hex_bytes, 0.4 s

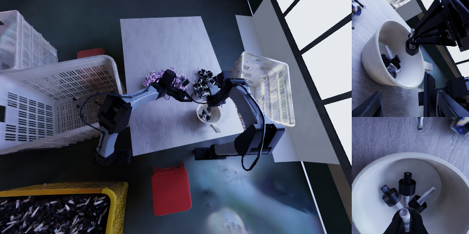R 277 624 276, -5 100 4, 97 4 24, 8. L 140 604 300, 92 29 -25, 12 -83 -54, 50. Camera 745, 9 95 29, 100 -9 0

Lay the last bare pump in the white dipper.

7DD7F38A067375E513FFF80B8167FC7FE80480D7B8
